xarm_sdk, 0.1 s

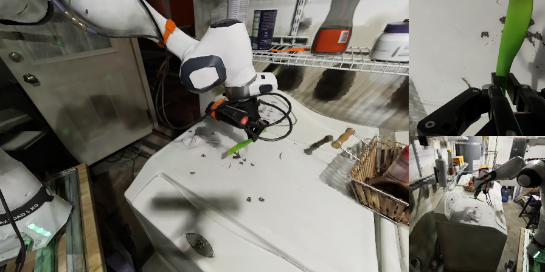R 661 -251 100, 29 -12 -95, -2 99 -13, 15. Camera 284 -527 444, 44 67 -60, 82 -57 -4
arm.set_servo_cartesian([660.7, -250.5, 100.3, -172.4, 16.7, -176.7])
arm.set_gripper_position(143)

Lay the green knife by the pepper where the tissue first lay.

arm.set_servo_cartesian([708.1, -273.0, 87.5, -170.4, 16.6, -172.0])
arm.set_gripper_position(2)
